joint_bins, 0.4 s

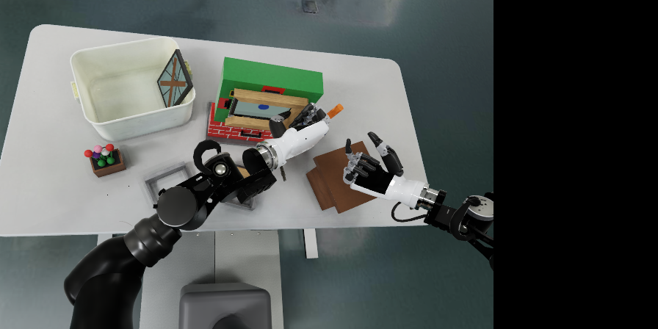R joints 57 -63 9 99 87 -8 -15, 448 -184 224, 95 26 19, 9 35 -93, 48, tips -66 115 177, -73 180 192, -67 123 143, -86 121 132, -107 126 124. L joints -44 -1 -49 -80 -138 10 -24, 503 -47 199, 83 -6 -55, -8 -100 0, 18, tips 31 116 190, 33 172 200, 40 128 150, 61 130 141, 82 136 135. Camera 195 170 748, 31 -19 -93, 0 -98 20

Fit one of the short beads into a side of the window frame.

128 128 128 128 128 128 128 147 128 128 128 128 128 128 128 128 128 128 128 128 128 128 128 131 129 129 121 129 124 126 0 128 128 128 128 128 128 128 128 128 128 128 128 128 128 128
